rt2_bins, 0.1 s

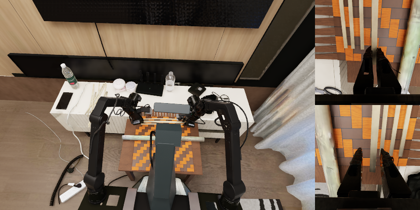R 381 -123 86, -1 39 -92, 100 3 0, 22. L 371 147 87, 3 -38 -93, -100 -8 0, 7. Camera -147 26 1049, 56 3 -83, 6 -100 1

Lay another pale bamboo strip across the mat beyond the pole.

0 128 128 128 128 128 128 198 128 128 128 128 128 128 255
